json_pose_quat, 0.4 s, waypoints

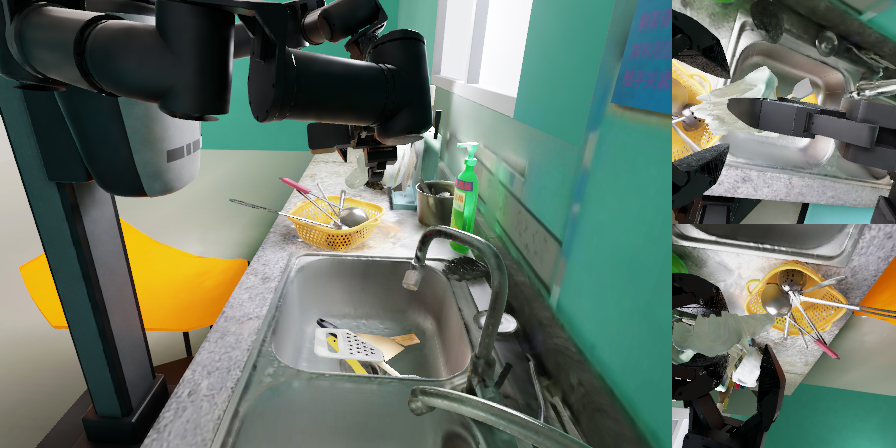R 466 65 416, -10 87 -48, -14 47 87, 41. L 450 83 410, 1 -43 -90, -96 -25 11, 77. Camera 469 -787 625, -9 92 -38, 100 9 0
{"right": {"position": [0.466, 0.065, 0.416], "rotation": [0.007, 0.088, -0.856, -0.509], "gripper": 0.041}, "left": {"position": [0.450, 0.083, 0.410], "rotation": [0.171, 0.780, -0.587, 0.136], "gripper": 0.077}}

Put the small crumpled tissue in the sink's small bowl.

{"right": {"rotation": [0.008, 0.088, -0.856, -0.510], "gripper": 0.000}, "left": {"position": [0.450, 0.097, 0.450], "rotation": [0.170, 0.780, -0.587, 0.135], "gripper": 0.078}}
